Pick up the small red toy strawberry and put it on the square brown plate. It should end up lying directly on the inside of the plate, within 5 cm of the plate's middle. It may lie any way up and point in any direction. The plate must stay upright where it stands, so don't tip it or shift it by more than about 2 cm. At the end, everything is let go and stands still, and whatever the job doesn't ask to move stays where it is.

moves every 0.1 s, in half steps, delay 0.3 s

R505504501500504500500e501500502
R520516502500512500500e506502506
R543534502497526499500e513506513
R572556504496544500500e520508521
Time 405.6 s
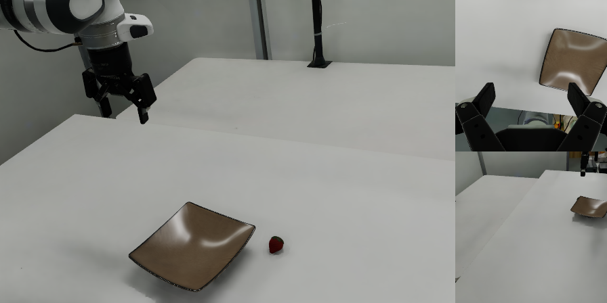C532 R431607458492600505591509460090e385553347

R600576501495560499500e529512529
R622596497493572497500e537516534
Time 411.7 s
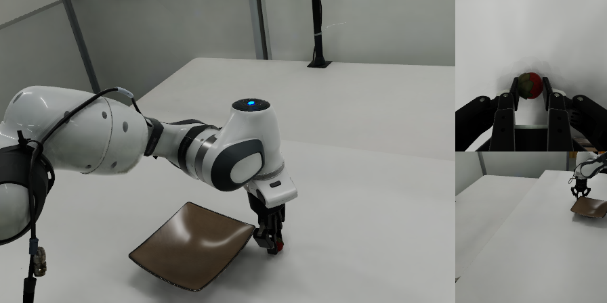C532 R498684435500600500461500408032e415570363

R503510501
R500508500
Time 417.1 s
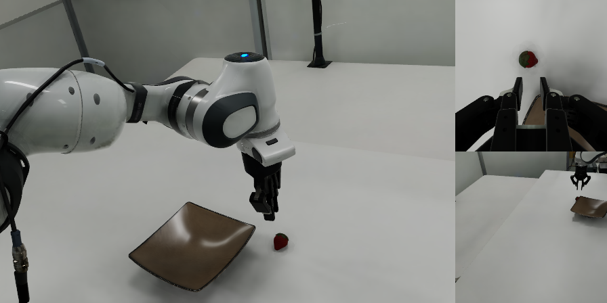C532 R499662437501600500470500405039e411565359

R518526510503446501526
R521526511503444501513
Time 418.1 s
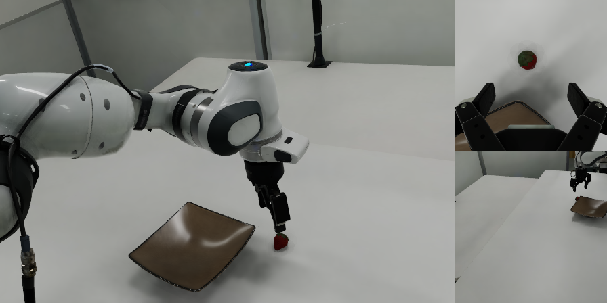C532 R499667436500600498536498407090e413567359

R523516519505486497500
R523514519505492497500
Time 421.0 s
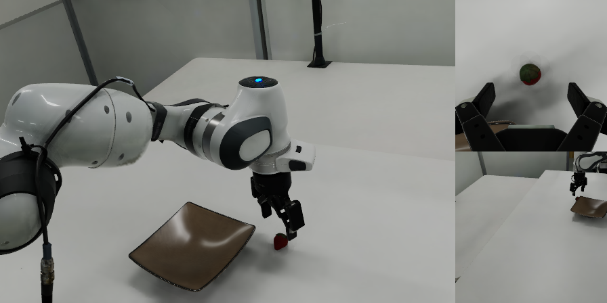C532 R501676437499600500551500414090e418571361

R500528504
R499526503
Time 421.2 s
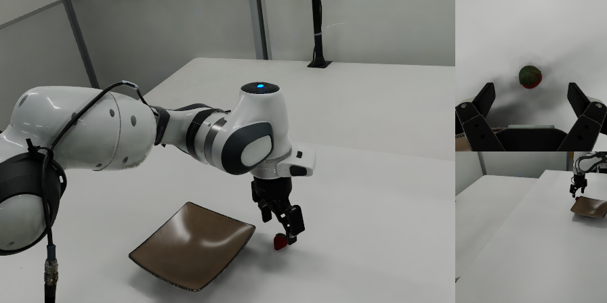C532 R501679438498600499551500414090e419572362

R499528503
R499522503
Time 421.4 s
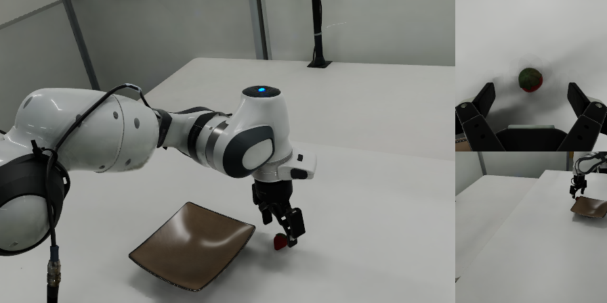C532 R501680438498600499551500414090e419572362

R499520503
R499518503
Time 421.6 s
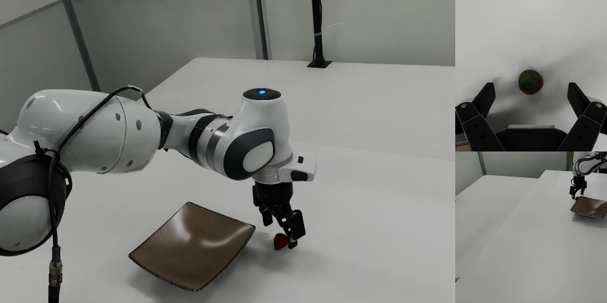C532 R501681438498600500551501414090e419573362

R499514503500500496460
R498512501500500496460
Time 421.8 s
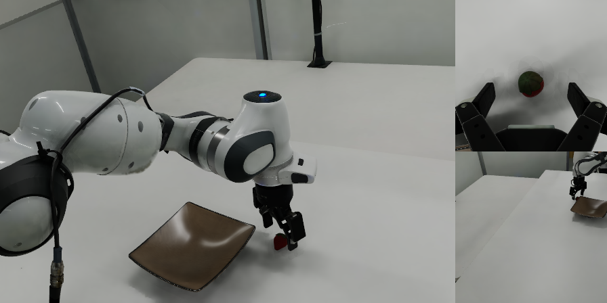C532 R501682438498600500551501414090e420573362

R500510500500500496460
R500510500500500496460
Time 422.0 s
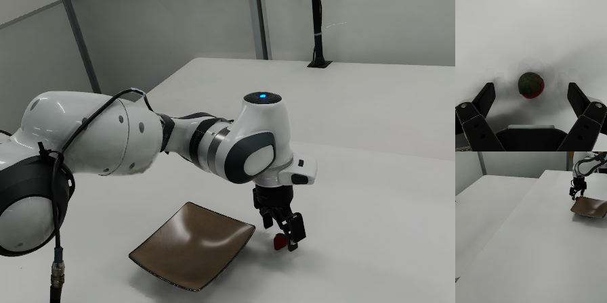C532 R501683438498600500551501414090e420573362

R502510499500500496460
R502508499500500496460
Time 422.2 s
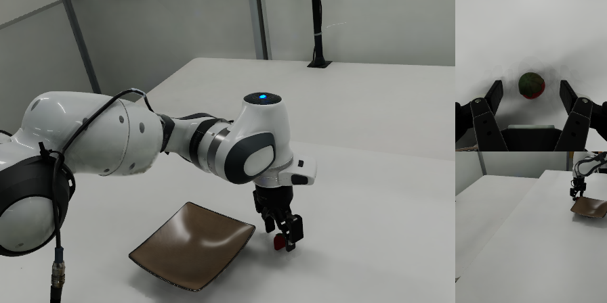C532 R501683438498600500552501414058e420573363

R501506497500502496463
R501506497499502498473
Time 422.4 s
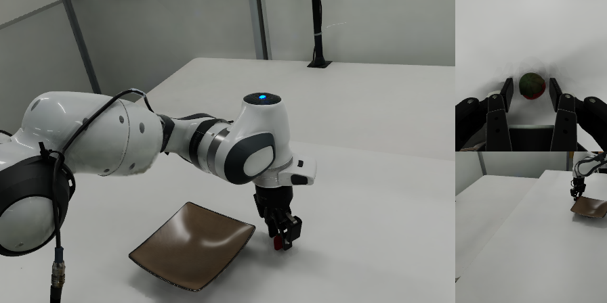C532 R501683438498600500552501414037e420573363

R500506496499502498473
R499506494499502498473
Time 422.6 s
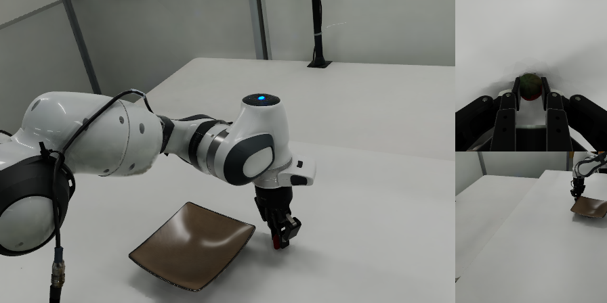C532 R501684439499600500552501414028e420573363

R499506494
R499504494
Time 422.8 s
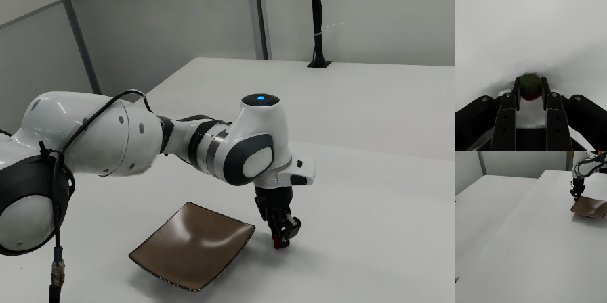C532 R501684439499600500552501414028e420573363

R499504494
R499504494
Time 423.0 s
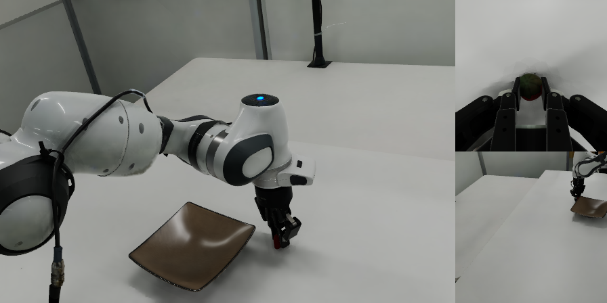C532 R501684439500600500552500414028e420573363

R499504494
R499504494
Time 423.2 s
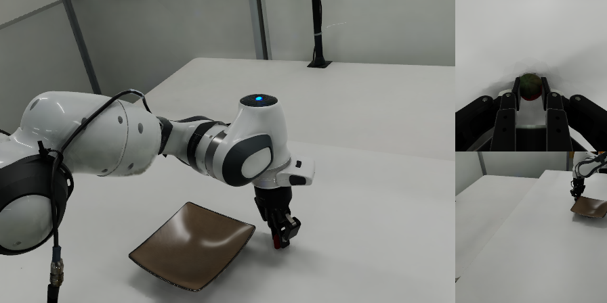C532 R501684439500600501551500414028e419573363

R499504494
R499504494
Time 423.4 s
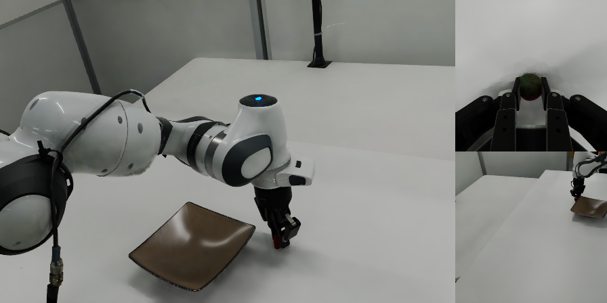C532 R501684439501600501551500414028e419573363

R499504494
R499504494
R499504494
R499504494
R499504494
R499504494
R499504494
R499504494
R499504494
R499500494
R499498494
R499486494
R499476494
R499456494
R497440495
R496414498
R492396498
R490382499
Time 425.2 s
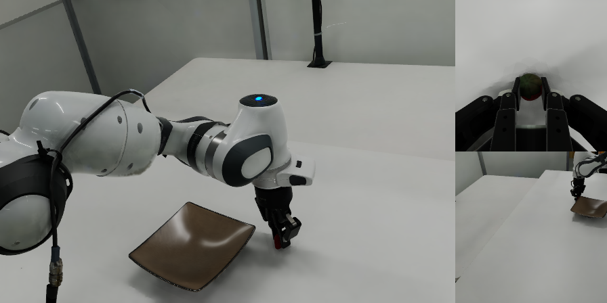C532 R502683438501600501551500414028e419572362

R487376501
R470384501
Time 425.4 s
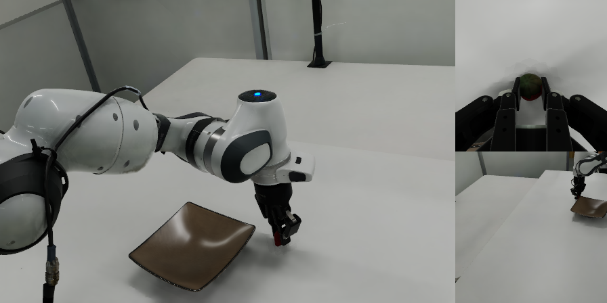C532 R502680438501600501551500414028e418571362

R456392501
R433414501
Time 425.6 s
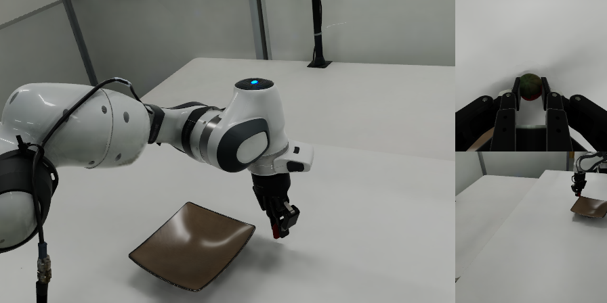C532 R502673437502600500551499414028e416569360

R415432497499498505490
R399456490500498507490
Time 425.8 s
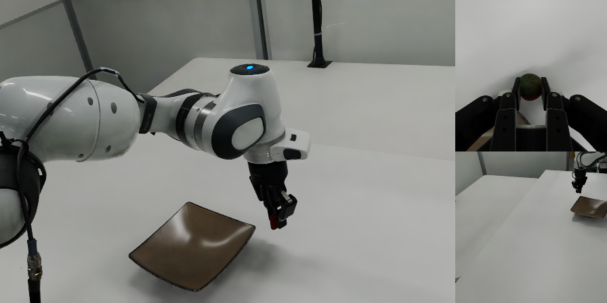C532 R500664437502600500551499414028e413567358

R390470487500500507490
R388482483
